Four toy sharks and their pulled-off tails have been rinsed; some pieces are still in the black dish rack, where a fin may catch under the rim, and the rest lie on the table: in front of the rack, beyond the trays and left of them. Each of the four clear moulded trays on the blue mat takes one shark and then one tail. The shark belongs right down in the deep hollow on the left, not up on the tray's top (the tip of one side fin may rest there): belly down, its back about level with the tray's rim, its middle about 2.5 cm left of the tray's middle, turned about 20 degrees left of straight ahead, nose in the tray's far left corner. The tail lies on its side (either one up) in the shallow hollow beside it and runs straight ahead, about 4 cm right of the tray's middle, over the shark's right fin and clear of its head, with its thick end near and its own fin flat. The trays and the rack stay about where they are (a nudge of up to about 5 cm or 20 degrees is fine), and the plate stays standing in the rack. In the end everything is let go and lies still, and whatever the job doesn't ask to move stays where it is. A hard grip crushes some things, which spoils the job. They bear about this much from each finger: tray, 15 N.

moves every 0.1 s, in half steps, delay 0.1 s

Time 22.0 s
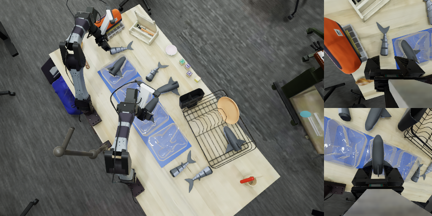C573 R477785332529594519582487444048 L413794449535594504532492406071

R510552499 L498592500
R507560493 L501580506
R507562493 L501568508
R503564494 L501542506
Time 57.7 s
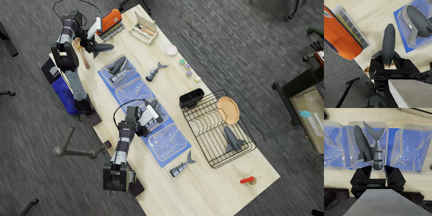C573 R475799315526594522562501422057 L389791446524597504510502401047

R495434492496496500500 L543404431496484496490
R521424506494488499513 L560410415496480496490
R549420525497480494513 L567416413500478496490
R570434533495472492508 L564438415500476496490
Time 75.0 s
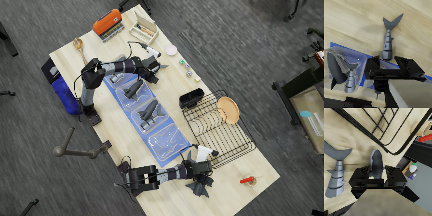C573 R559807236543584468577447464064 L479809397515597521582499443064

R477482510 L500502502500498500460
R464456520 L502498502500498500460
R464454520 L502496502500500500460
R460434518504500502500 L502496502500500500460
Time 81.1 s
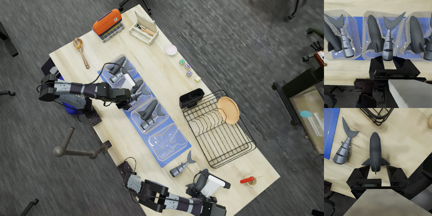C573 R554804224513596523590498457076 L446799353525595520556503417047

R487514511501500506484 L499508490492498503490
R491510507500500504484 L497508490492498503490
R494506503500502502460 L497508490492498505514
R498502498500502500460 L495508490492498505510
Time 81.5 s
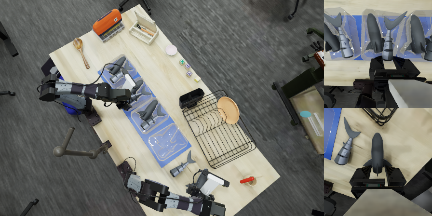C573 R553806225511597524590501457047 L446800353525595520557502418047

R500500498500500500460 L495506492492498505509
R500500500500500500460 L491508495495500507500
R487466491500500500460 L489480489494500505500
R476432482 L485450488496500504500
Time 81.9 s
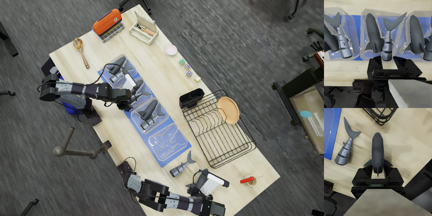C573 R553806225511597524590501457047 L447799352525595519557501418057

R459392492 L480412486
R448352503500502496490 L483382492
R467362507499502490490 L483406494
R467378530499502488490 L476430497
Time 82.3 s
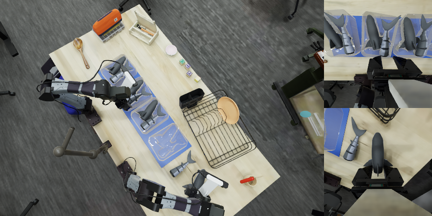C573 R547794225508597523590503456047 L447785350526595516557498418057

R463410550499504492490 L468450499503500508500
R454426565500506496490 L474444499
R460440558502506496490 L486448499
R460452560501508494490 L488468501
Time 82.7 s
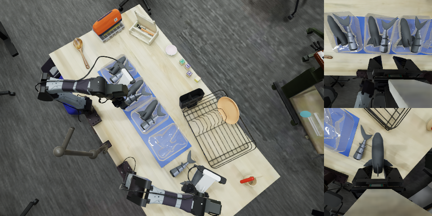C573 R542785233510597522590501456047 L445779349524596516558499418057

R458464561499512492490 L488484503
R453472571499512492490 L490488503
R470468561499510488490 L496486504
R478466559501512486490 L498486504
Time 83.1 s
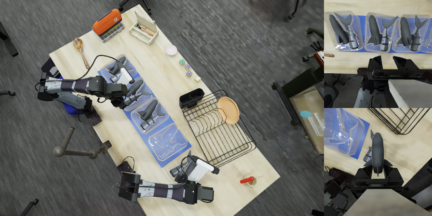C573 R532784243508598520589503454047 L443778349521596516558501418057

R480470558498514484490 L500486504504502496500
R471474567499514486490 L502486504504502496500
R478472557501512486490 L502488504504502496500
R482470556501514486490 L501490506
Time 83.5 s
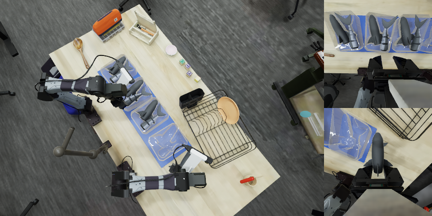C573 R526784254509598518588501452047 L443777349522596516557500418057

R482472558500516484490 L501494506
R475476569500516484490 L499498506
R480474558503514486490 L500500504
R484472556502516484490
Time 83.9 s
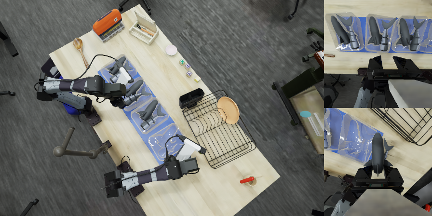C573 R519784264510598516586499449047 L443777349523596517557500418057

R484474560502518484490
R477476569502518484490
R484474558505516485490
R488476556504518483490
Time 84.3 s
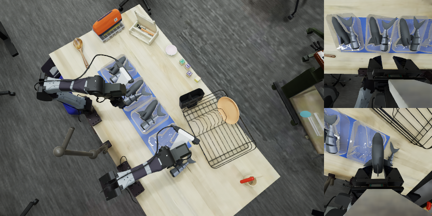C573 R513784274512598513585497447047 L443777349523596517557501418057

R488478560504518483490
R485480566504518483490
R486480562508516483490
R497484549509518485490
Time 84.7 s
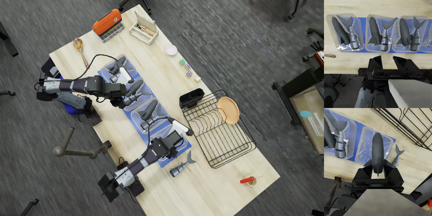C573 R507784283514598511583494444047 L443777349523596517557501418057

R504488540507516485490
R508488535507514485490
R509490533507512487490
R511490529507510487490
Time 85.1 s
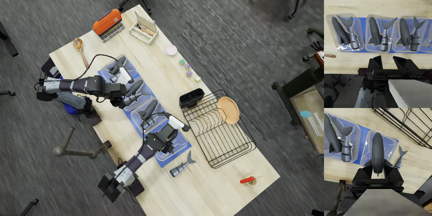C573 R504785288517598510580493440047 L443777349523596517557501418057

R513490527507508489490
R511488525507506489490
R511488527505506489490
R511488527505506487490
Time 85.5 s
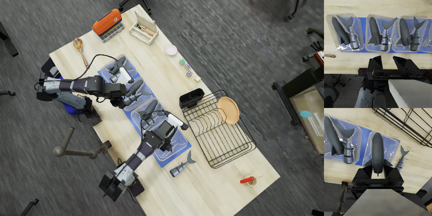C573 R503786290517598509579492439047 L443777349523596517557501418056

R514486523507504487490
R520482518509504487490
R524480514509504489490
R521482512507504489490
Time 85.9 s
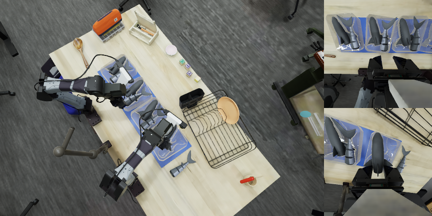C573 R502786292517598508578492438047 L443777349523596517557501418056

R521482512507502489490
R519482512507502489490
R519482512507502489490
R515482510507502491490
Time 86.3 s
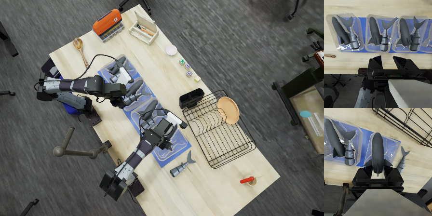C573 R503786292519598509577490437047 L443777349523596517557501418056

R511484507505500493490
R507486505504500496490
R505486506
R503486506
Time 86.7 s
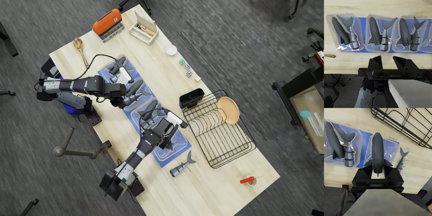C573 R504786293521597510577489437047 L443777349523596517557501418056

R502490504
R500494500
hold
hold
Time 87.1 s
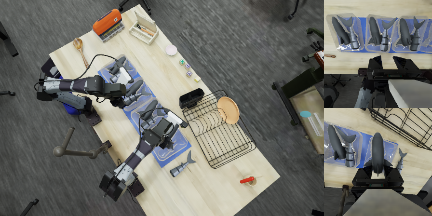C573 R505784293523597511577489437047 L443777349523596517557501418056

hold
R502514498
R506526495
R504540498
R502556496498500502490
R499566492
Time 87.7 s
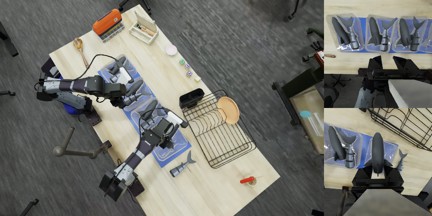C573 R505787294523597512577489437047 L443777349523596517557501418056

R499568494
R498568496
R496568498
R496570498498496502490
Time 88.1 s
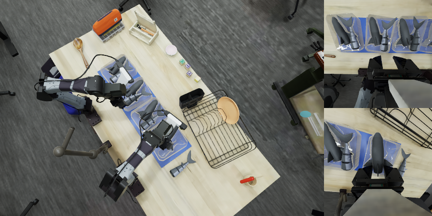C573 R505794293523597512577489437047 L443777349523596517557501418056

R496570498
R496556498
R496542498496496504490
R496530498
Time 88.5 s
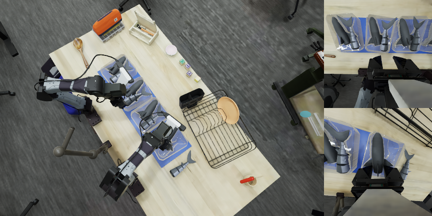C573 R505799293524596512577489437047 L443777349523596517557501418056

R494526497496496504490
R493528495496498504514
R491528493495498507510
R491526493495498507509
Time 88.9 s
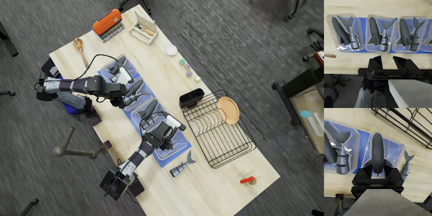C573 R505800294524596513577489437057 L443777349523596517557501418056

R489522491495498507500
R485482490496498504500
R485440490
R483392492
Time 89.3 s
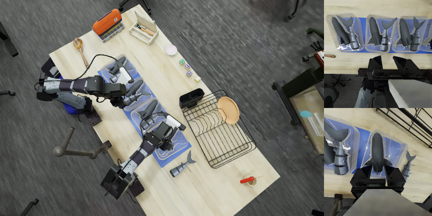C573 R504801292521597510578489438057 L443777349523596517557501418056

R484350498
R493370467506506499515
R495412430502510504515
R492458404499514508509
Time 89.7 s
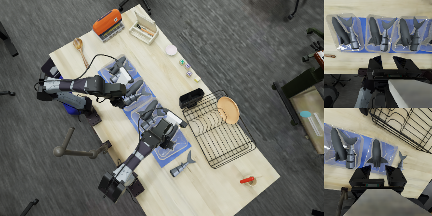C573 R506782292526595516577490436071 L443777349523596517557501418056

R500478400499514508500
R503486409503510506500
R505494409505510506500
R499498436504504504500
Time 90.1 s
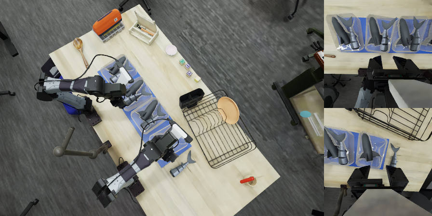C573 R510779276526596514568492427072 L443777349523596517557501418056

R500498442506502503500
R504498439508502503500
R510496425510506503500
R505494447508502501500
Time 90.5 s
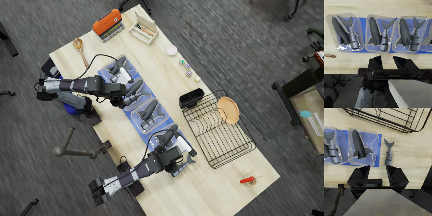C573 R514780264526596514562495422072 L443777349523596517557501418056

R500510458508498499500
R498526464508496501500
R503534455510500499500
R512524463510502497500
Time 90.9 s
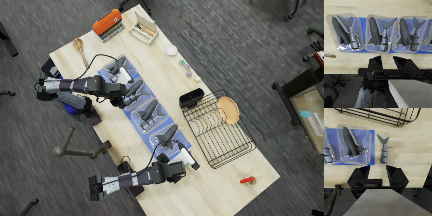C573 R514784254524596515558498419072 L443777349523596517557501418056

R514518480509498493500
R515514490507496493500
R512516495508496495500
R508514495508498497500
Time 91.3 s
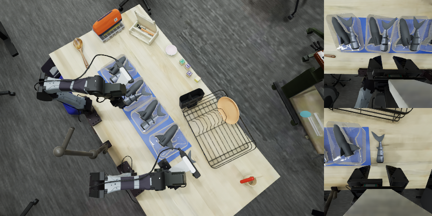C573 R516788249526595517557499418072 L443777349523596517557501418056

R508512497506498497500
R504512500506498499500
R504510500506498499500
R504510498506500499500
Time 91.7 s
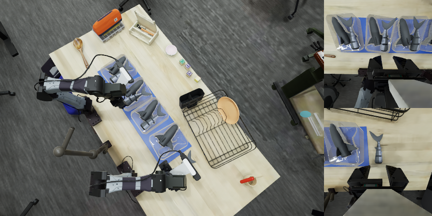C573 R517791247527595517557499418072 L443777349523596517557501418056

R502510498506500499500
R500506502506498499500
R499502506506498499500
R499498508
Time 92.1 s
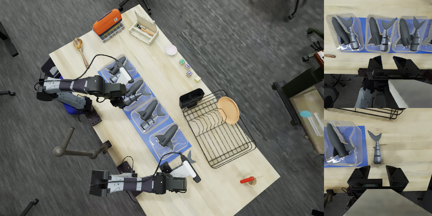C573 R518792246528594518556499417072 L443777349523596517557501418056

R497498510
R497498508
R497498508
R497498506
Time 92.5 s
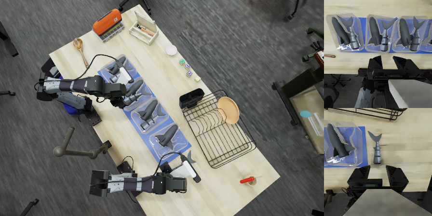C573 R518792247528594519557500418072 L443777349523596517557501418056

R496500504
R496500502
hold
hold
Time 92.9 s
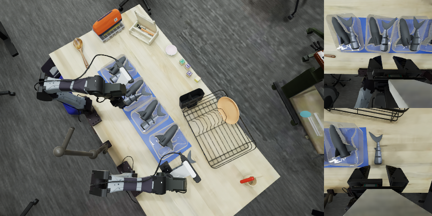C573 R518792247528594520557501418072 L443777349523596517557501418056

hold
hold
hold
hold
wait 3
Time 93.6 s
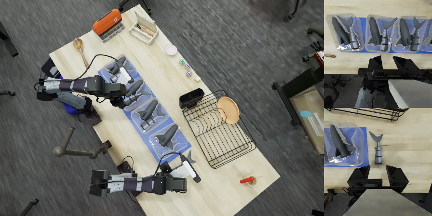C573 R518792247527594520557501418072 L443777349523596517557501418056

R502526500
R506554501
R510576501
R520580502
R530564501499502492500
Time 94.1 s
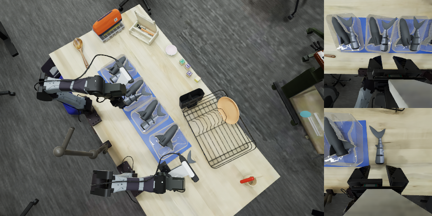C573 R514803247522595521557504418072 L443777349523596517557501418056

R534548500499502488500
R536520500499502486500
R532506499499502488500
R528496499499502490500
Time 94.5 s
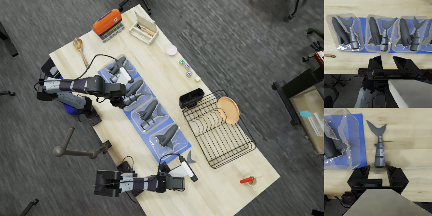C573 R516809247524595520557503418072 L443777349523596517557501418056

R522498500499502492500
R516498500
R514498501
R510500499500502498484
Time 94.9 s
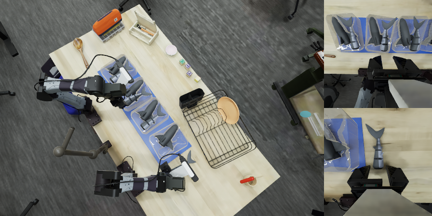C573 R518809247527594520557502418072 L443777349523596517557501418056

R506500499500502500484
R504500500498500500460
R504498500498500498460
R504496500498500498460
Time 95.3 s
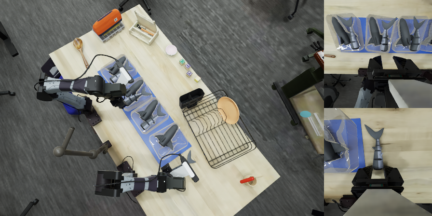C573 R518810247527594520556502417047 L443777349523596517557501418056

R502498500500500498460
R502464500500500498460
R502430500
R502386500
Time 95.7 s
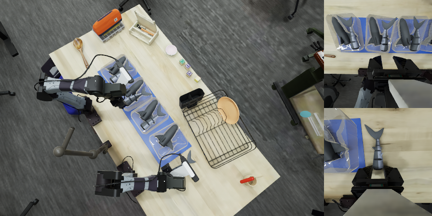C573 R518807247526594520556502417047 L443777349523596517557501418056

R502358500
R488354501
R472362501501500510490
R461370508501500512490
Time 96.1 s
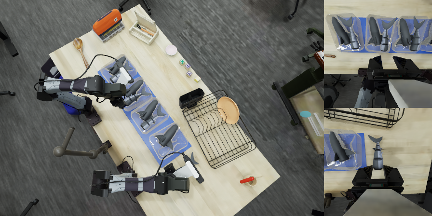C573 R523783247533592520556497417047 L443777349523596517557501418056

R457372514501500512490
R452382537505500510490
R449388554507500507490
R449424570510502503490
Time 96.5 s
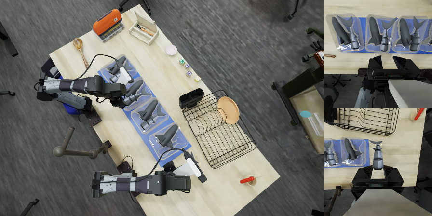C573 R522761252535591522558497418047 L443777349523596517557501418056

R451450573510506501490
R457470567510508499490
R468494562511512493490
R478514559511514487490
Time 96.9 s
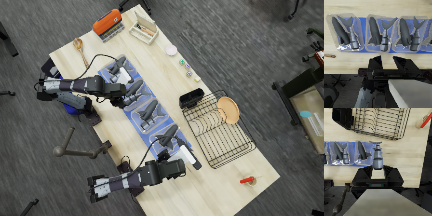C573 R515755266535590527560501420047 L443777349523596517557501418056

R487530554511514487490
R500546542511514487490
R515548533510514483490
R519550526508512483490
